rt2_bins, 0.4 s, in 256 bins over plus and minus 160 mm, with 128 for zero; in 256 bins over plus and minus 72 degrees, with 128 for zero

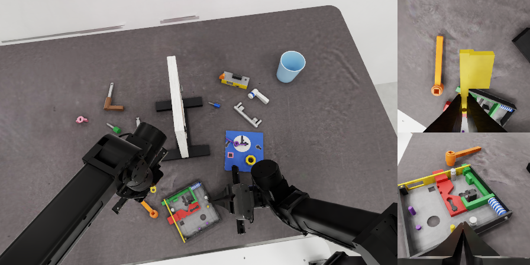R 214 -47 26, 8 87 -49, 100 -10 -1, 0. L 266 109 108, -2 0 -100, 71 -71 -1, 6. Camera 149 -6 747, 35 -4 -94, -14 -99 -1

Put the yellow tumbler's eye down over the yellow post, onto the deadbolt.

0 128 128 128 128 128 128 255 88 95 122 116 130 187 255
